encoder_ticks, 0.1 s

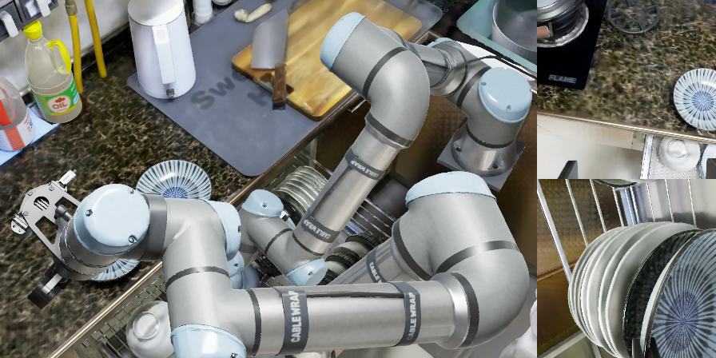R joints -17 -142 -87 -93 73 -81, 333 -52 -108, 6 -80 -59, 34 58 -74, 6. L joints -45 -52 -110 -85 70 41, 375 483 420, 49 1 -87, 1 -100 -1, 88. Camera -149 730 1337, 32 -49 -81, -83 -55 0
1856,432,1061,989,2876,1131,6,1542,1451,793,1083,2843,2510,88

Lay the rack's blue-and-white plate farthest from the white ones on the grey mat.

1868,470,1041,991,2888,1135,0,1542,1451,793,1083,2843,2510,88
